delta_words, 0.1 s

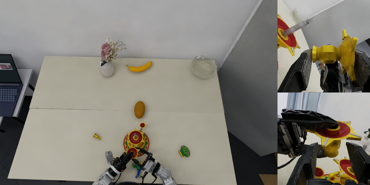R -36 954 167, -84 -18 50, 54 -30 79, 41. L -53 949 171, 69 -22 69, 14 -89 -43, 51. Camera 1107, -1 89 46, 100 2 0

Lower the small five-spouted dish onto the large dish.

R left 6 away 4 tipaway 0 close 1 L right 0 tipaway 0 close 40
